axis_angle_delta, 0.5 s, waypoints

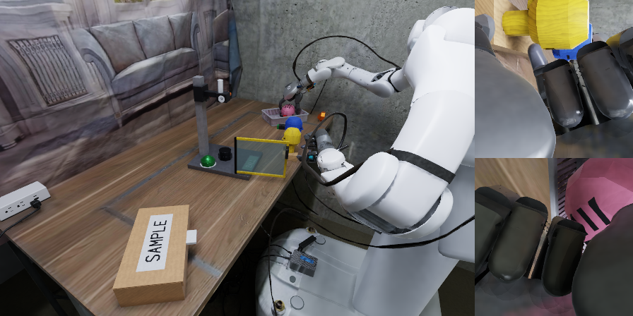R 539 -544 60, 5 -39 -92, -100 -7 -3, 75, tips -53 -119 236, -53 -213 236, -13 -140 136, 7 -140 130, 21 -146 122. L 307 -27 85, 90 -20 -40, -1 -90 43, 37, tips -62 147 220, -61 193 220, -25 149 130, -6 151 126, 10 156 118. Camera 98 807 546, 44 -74 -51, -86 -51 0

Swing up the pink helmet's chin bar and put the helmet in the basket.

right position: -0.3 -0.1 -1.2; rotation: 0.30 0.15 -0.94 7.7; gripper: 3.2; thumb: 0.0 0.0 0.0; index: 0.0 0.1 0.0
left position: -0.1 -0.1 0.1; rotation: -0.88 0.44 -0.18 0.2; gripper: 4.0; thumb: 0.0 0.0 0.0; index: 0.0 0.0 0.0
